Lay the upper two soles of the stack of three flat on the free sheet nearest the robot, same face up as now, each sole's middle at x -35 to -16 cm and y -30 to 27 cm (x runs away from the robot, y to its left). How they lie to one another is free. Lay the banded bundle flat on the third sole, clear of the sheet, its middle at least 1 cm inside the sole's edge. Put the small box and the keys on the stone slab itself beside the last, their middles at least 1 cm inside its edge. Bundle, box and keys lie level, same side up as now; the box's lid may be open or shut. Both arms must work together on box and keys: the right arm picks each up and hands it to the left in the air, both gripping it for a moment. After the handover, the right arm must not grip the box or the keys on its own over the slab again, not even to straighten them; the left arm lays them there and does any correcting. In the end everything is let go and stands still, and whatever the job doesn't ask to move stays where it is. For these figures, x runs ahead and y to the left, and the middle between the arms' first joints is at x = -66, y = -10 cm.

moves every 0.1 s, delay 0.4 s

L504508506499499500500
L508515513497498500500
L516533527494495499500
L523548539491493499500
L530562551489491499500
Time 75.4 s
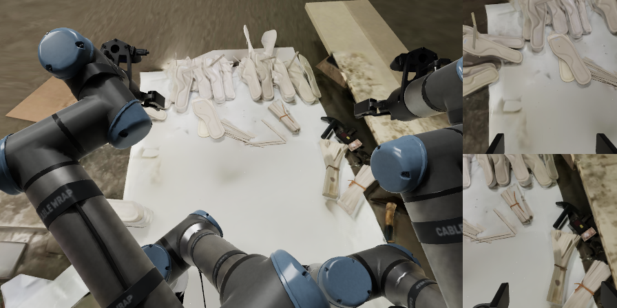C557 R593632365500587549600502497088 L442636372504588547600498495088

L535571558488490499500
L539576562487489499500
L541579564487489499500
L542581565486489499492
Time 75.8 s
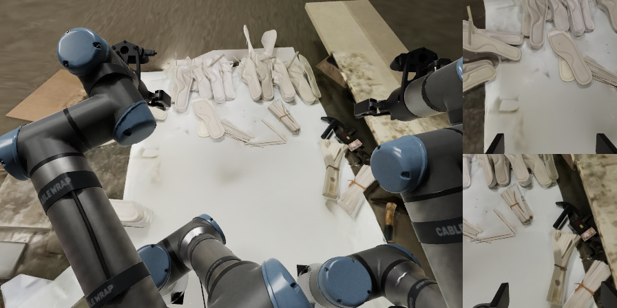C557 R593632365500587549600502497088 L445644379503590543600497499088

L542582566486489499492
L542581567486489499492
L542582567486489499490
L542582566486489499500
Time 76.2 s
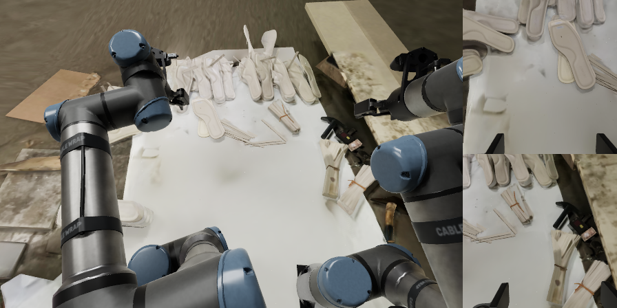C557 R593632365500587549600502497088 L453660392501594534600497507088

L541582566486488499500
L541582566486488499500
L541582566486488499500
L538576561487489499500
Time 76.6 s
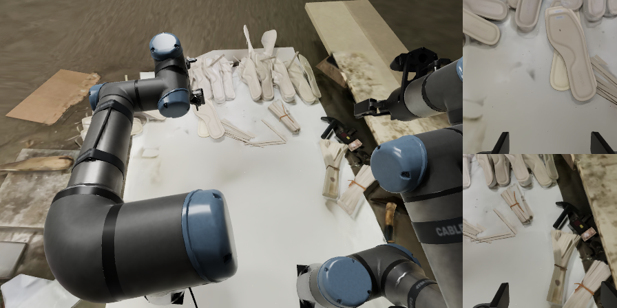C557 R593632365500587549600502497088 L464682410499598521598497518080

L535571557488490499500
L529558545490492499500
L523547536492494499500
L516532524495496499500
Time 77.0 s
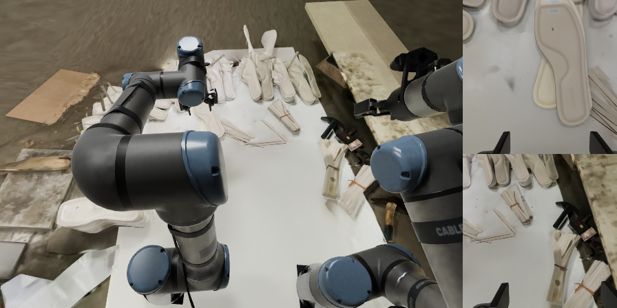C557 R593632365500587549600502497088 L473701427499600510596498528078

L510520514497498499500
L506511508
L503506504
L502503502
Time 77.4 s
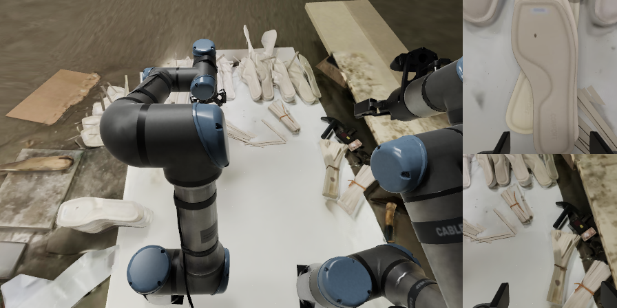C557 R593632365500587549600502497088 L479714437500600502594500534078

L501502501
hold
hold
hold
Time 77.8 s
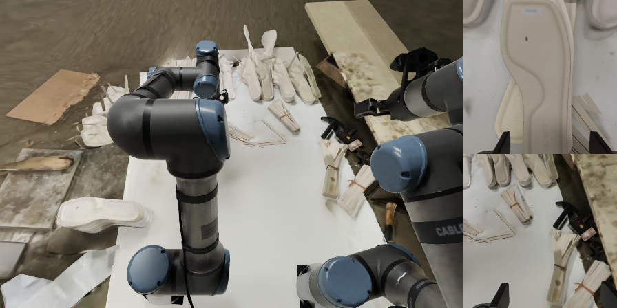C557 R593632365500587549600502497088 L481716439500600501594500535078

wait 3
L500509500
L499517500
L499531501
L499542501
L499544501
L498542501
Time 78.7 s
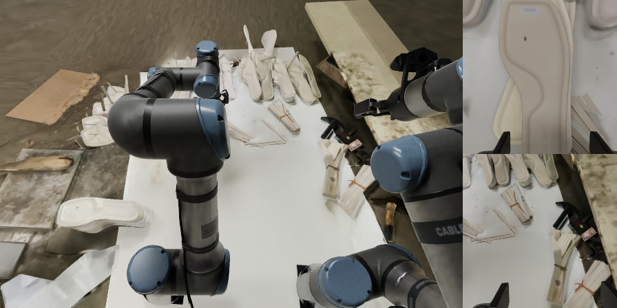C557 R593632365500587549600502497088 L481717439500600500594500535078

L499537500
L499533500
L499524500
L499516500
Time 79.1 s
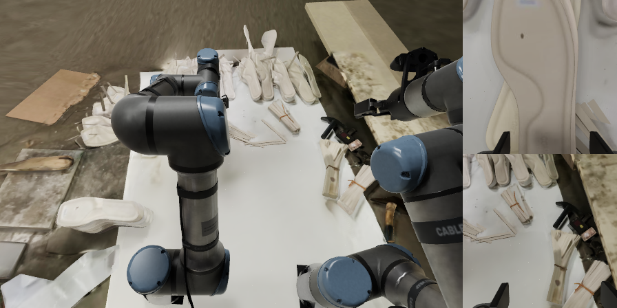C557 R593632365500587549600502497088 L481727440500600500594500535078

L499509500
L499505500
L499502500
hold
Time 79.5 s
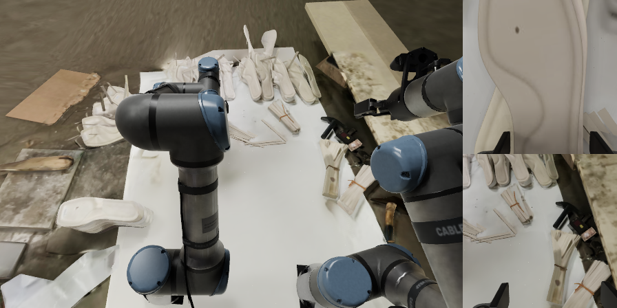C557 R593632365500587549600502497088 L481734440500600500594500535078

hold
L499498500
L499498500
L500498500
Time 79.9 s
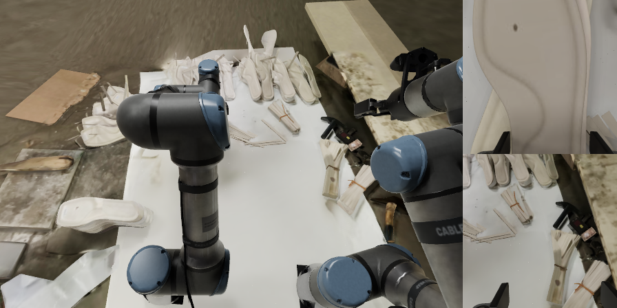C557 R593632365500587549600502497088 L481736440500600500594500535078

hold
hold
L500498500
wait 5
L500501500500500500467
L500501500500500500467
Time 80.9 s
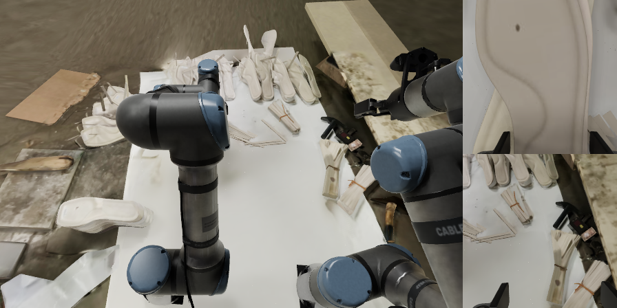C557 R593632365500587549600502497088 L480735440500600500594500535078

L500501500500500500467
hold
L499498493499500500477
L497495485499500501482
L494486476499500501483
